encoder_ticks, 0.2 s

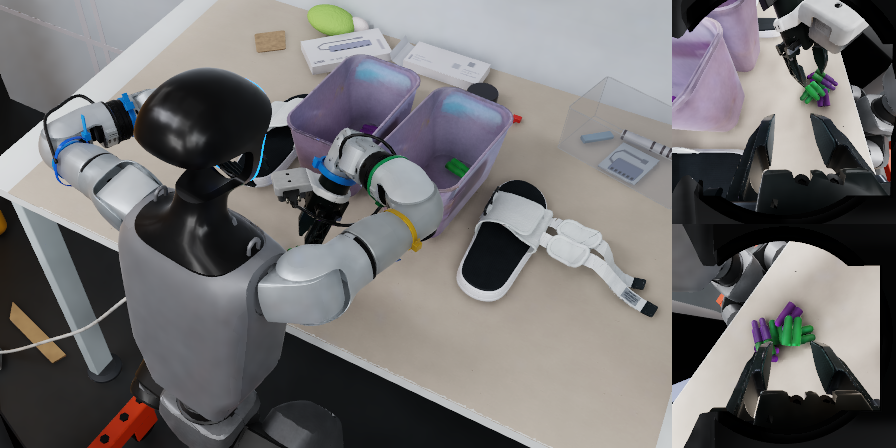R joints -96 -30 87 11 35 15 79, 211 16 60, -45 20 -87, 68 70 -19, 45. L joints -24 81 -19 -9 -49 13 -65, 245 135 113, 11 -81 -58, -99 -13 0, 41. Camera -405 -450 929, 57 37 -74, 55 -83 0
960,1705,3036,2177,2445,2223,2943,45,1777,2968,1829,1945,1494,2193,1308,41

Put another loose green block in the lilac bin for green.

994,1696,3026,2186,2460,2219,2931,38,1777,2969,1829,1945,1493,2193,1308,42
